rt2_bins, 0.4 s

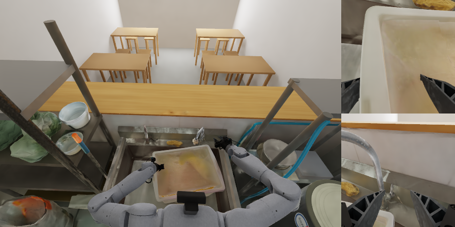R 600 -262 472, 85 36 -39, 39 -92 0, 39. L 422 200 292, 50 -14 -85, 2 -98 18, 83. Camera -112 74 1457, 70 3 -71, 4 -100 0

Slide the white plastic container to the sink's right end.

0 128 128 128 128 128 128 131 126 118 129 128 129 127 0
